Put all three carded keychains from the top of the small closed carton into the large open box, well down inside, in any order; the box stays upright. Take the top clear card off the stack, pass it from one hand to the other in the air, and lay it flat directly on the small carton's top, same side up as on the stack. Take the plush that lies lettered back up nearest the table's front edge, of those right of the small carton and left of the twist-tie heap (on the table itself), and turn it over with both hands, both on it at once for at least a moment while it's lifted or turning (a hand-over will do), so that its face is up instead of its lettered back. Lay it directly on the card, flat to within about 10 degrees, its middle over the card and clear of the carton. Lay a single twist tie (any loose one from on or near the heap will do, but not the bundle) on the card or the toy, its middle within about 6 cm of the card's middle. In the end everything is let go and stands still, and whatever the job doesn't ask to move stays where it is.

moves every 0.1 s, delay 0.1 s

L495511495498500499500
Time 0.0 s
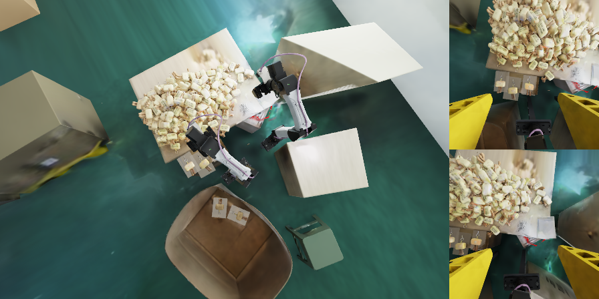C583 R552750371468588535577502564095 L467751298471589535576500564094

L491521490497500498500
L484536482495501496500
L479542478495502496500
L474550475495503496500
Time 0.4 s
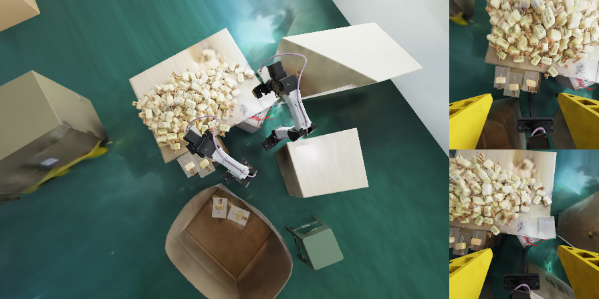C583 R552750371468588535577502564095 L464760294475592529575499566094

L471556475494505496500
L468561475494506495500
L466563475493507495500
L465563474494507496500
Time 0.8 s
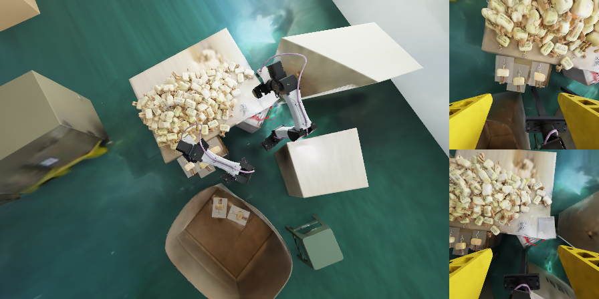C583 R552750371468588535577502564095 L457780283484597520575498566094

L465563473493506496500
L465563471492506497500
L464564469491506497500
L465564468491505497500
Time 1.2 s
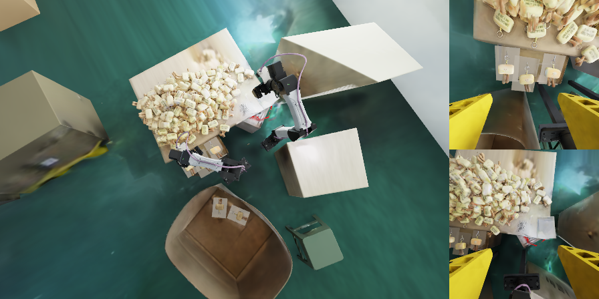C583 R552750371468588535577502564095 L448802273494599512577497564094

L466565468491504496500
L471564472492504497500
L475562476493504498500
L480554483495503500500
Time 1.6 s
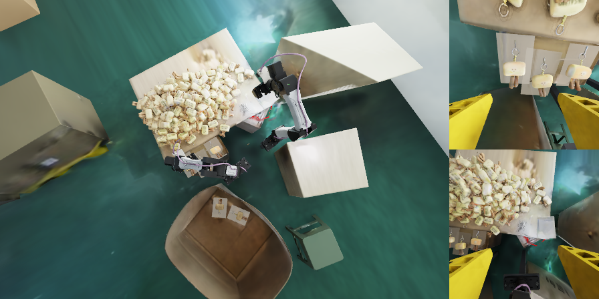C583 R552750371468588535577502564095 L439824264502600504578497562094

L484548487496503501500
L490539492498502501500
L495533495
L499521496
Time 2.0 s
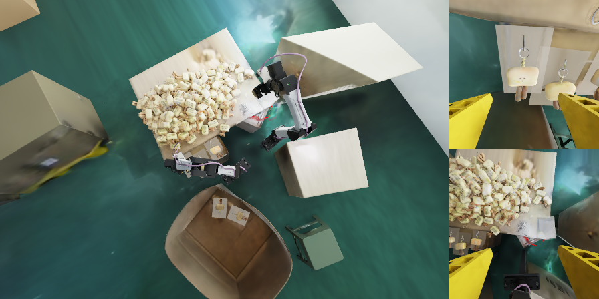C583 R552750371468588535577502564095 L435839261501600500580499561094

L500512497
L502505497
L503504497
L505504497
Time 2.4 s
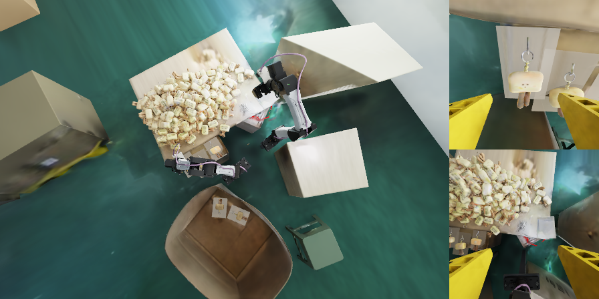C583 R552750371468588535577502564095 L433842261499600500580501560094

L506504497500500497500
L506504497500500497500
L506503498
L505502499
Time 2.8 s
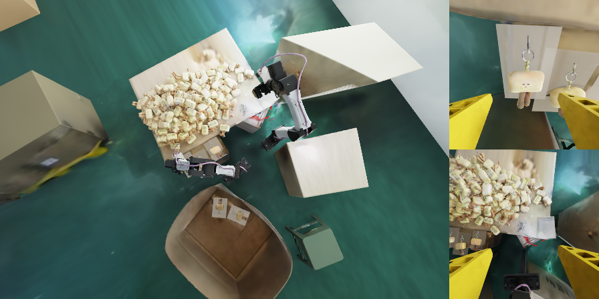C583 R552750371468588535577502564095 L433843260500600500580500560094

L504501500
L504501500
L503501500
hold
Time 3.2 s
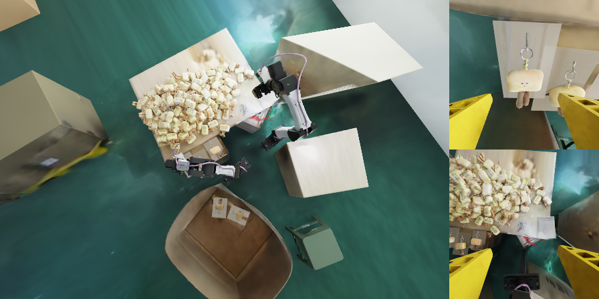C583 R552750371468588535577502564095 L434843260501600500580499560094

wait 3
L500505499500499500500
L501511498500498500500
L501517497500497500500
L499521497500497501500
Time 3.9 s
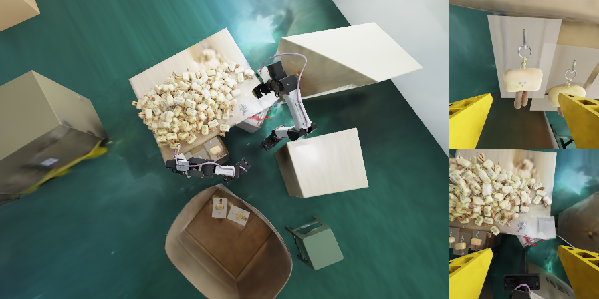C583 R552750371468588535577502564095 L436845259503600499580498560094

L496523498500497503500
L494525498500496504500
L492523499500497504500
L490520500500497504500
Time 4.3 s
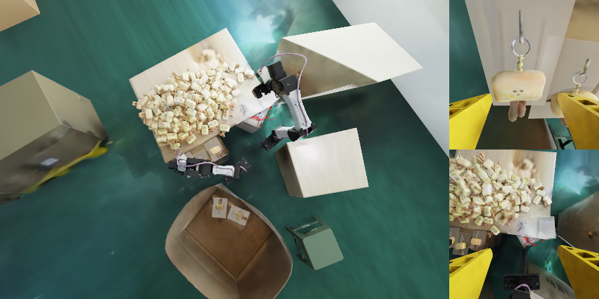C583 R552750371468588535577502564095 L438853258505600499579496562094

L490514500500498504500
L489510501500498505500
L490505501500498505500
L491502501500498504500
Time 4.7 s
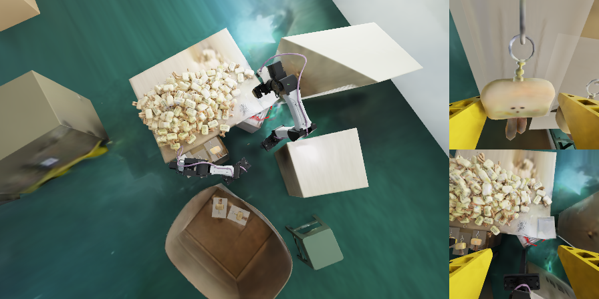C583 R552750371468588535577502564095 L438858258505600499578497562094

L493500500500498503493
L494500500500498502493
L494500500500498502486
L494500500500498502486
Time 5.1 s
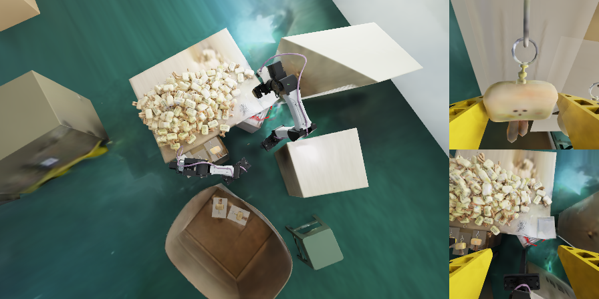C583 R552750371468588535577502564095 L437858258504600499578498562086

L494500500500499502486
L495499500500499502486
L496499501500500501486
L497499501500500501488
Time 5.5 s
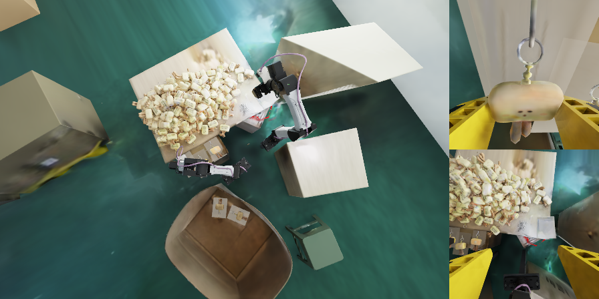C583 R552750371468588535577502564095 L437859258503600500578498563069

L497499501500500501491
L497499501500500501493
L497499500500500501493
L498499500
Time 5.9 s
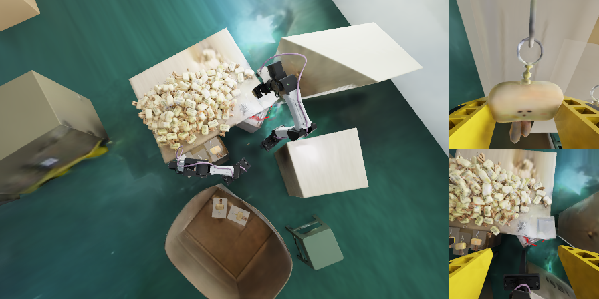C583 R552750371468588535577502564095 L436859258502600500577498563067

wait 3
L501496497
L502491494
L502480490
L503469487
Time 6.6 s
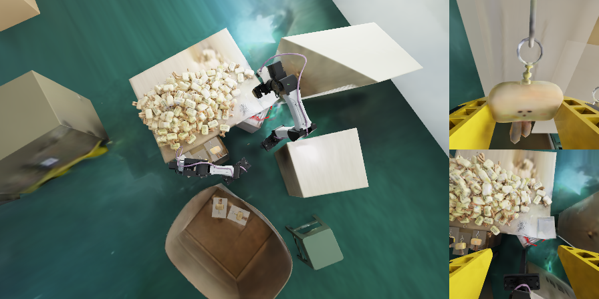C583 R552750371468588535577502564095 L436858258502600500577499564068

L501450487500498500490
L499437489500496501490
L498425493500490500490
L497419496500485499490
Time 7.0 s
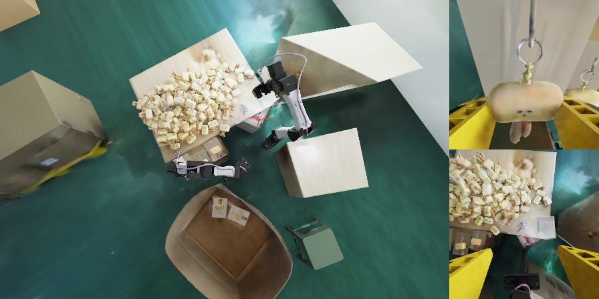C583 R552750371468588535577502564095 L434846254501600500574500567067

L501416496500477498490
L507417494500471496490
L517426482501466495490
L523434473501464494490
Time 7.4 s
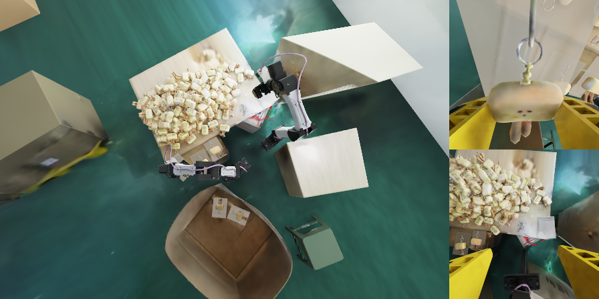C583 R552750371468588535577502564095 L429822253497600500559502581067

L532446457501463494490
L536454448501463495490
L539463439501464497490
L539467435500465498490
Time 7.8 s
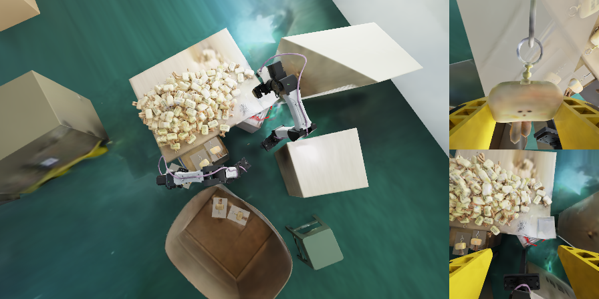C583 R552750371468588535577502564095 L435808238501600500524500597067

L540472435500467499490
L542475437500469500490
L546480439500471501490
L549482442499472501490
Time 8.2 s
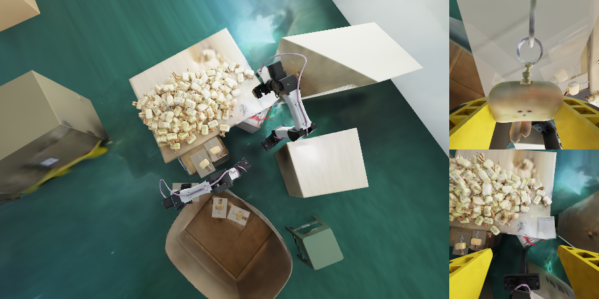C583 R552750371468588535577502564095 L448802214503600501486499599067

L553488446499474501490
L557493450500475500490
L558500453500477500490
L557504455500478500490
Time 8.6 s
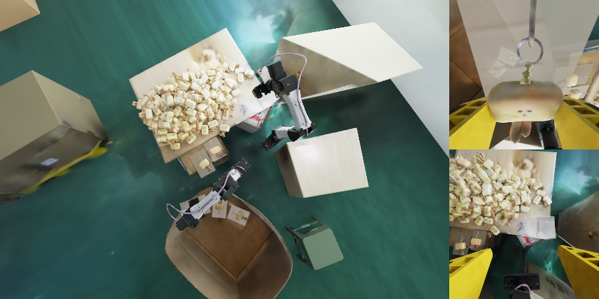C583 R552750371468588535577502564095 L464800193502600501454500589067

L548516461499481500490
L540527465499483500490
L529548474500486500490
L522562478500487500490
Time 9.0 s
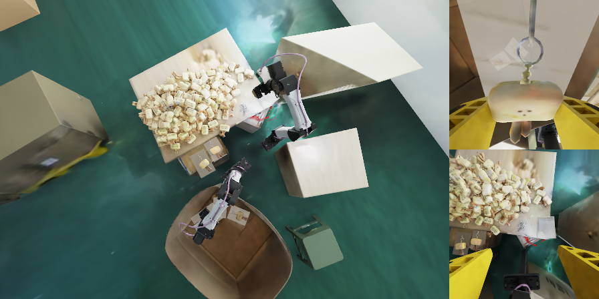C583 R552750371468588535577502564095 L481805180501600501433500574067

L515572482499489500490
L508576482497490501490
L504578483496492502490
L503579483495493502490
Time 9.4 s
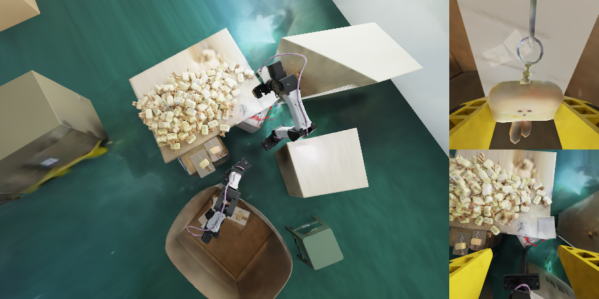C583 R552750371468588535577502564095 L487829177503600506425498566067

L503579484494495502490
L502579485494497503490
L501579487494498503490
L501579488494499502490
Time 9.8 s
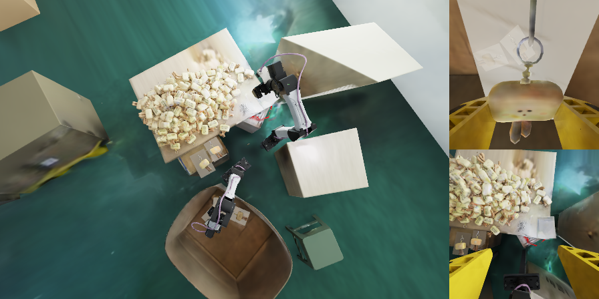C583 R552750371468588535577502564095 L489856175503600506422498562067

L501578488494500502490
L500577486494500502490
L499575482493500503490
L500573482493501503490
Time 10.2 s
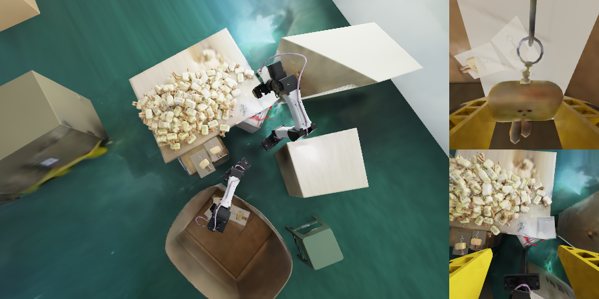C583 R552750371468588535577502564095 L491884176503600507421498561067

L501568486495501502490
L501564490496502502490
L501555493497502501490
L501548495
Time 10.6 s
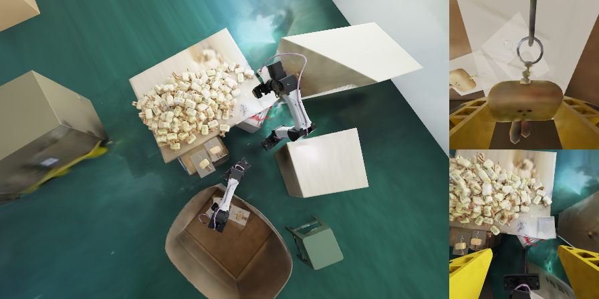C583 R552750371468588535577502564095 L491908173501600503420499560067

L501538498
L501531499
L502523501
L502518502
